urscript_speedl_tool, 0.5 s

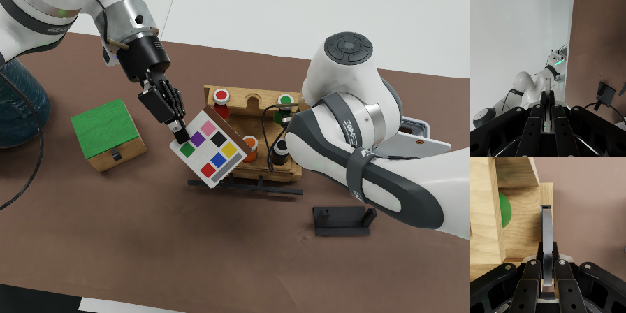R 183 667 374, 3 99 13, 99 -2 -10, 10. L -82 449 250, 45 47 -76, 15 80 58, 7. Camera 777, 1 91 42, 100 -1 0

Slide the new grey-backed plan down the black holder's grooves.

speedl(in_tool([-0.004, 0.003, 0.026, 0.01, -0.01, 0.01]), a=5) # right
rq_move(255) # right
speedl(in_tool([0.000, 0.000, 0.000, 0.00, 0.00, 0.00]), a=5) # left
rq_move(255) # left
